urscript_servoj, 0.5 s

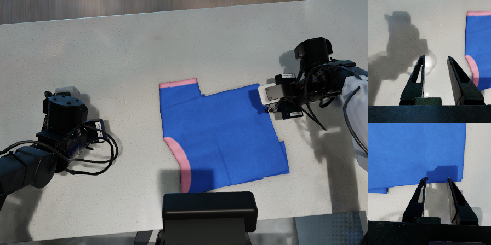R joints 9 129 -92 27 26 -90, 429 -185 68, 6 48 -87, 98 15 14, 29. L joints -20 92 -43 -8 9 -20, 359 232 166, 52 -11 -84, 4 -99 16, 31. Camera 141 30 1014, 25 0 -97, -1 -100 0
servoj([0.1658, 2.2573, -1.6050, 0.4707, 0.4513, -1.5719]) # right
rq_move(181) # right
servoj([-0.3446, 1.6056, -0.7462, -0.1444, 0.1626, -0.3448]) # left
rq_move(177) # left

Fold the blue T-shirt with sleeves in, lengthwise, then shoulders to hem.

servoj([0.2645, 2.3063, -1.8307, 0.5983, 0.2425, -1.5313]) # right
rq_move(179) # right
servoj([-0.4466, 1.8902, -1.1150, 0.1603, 0.2207, -0.4694]) # left
rq_move(179) # left
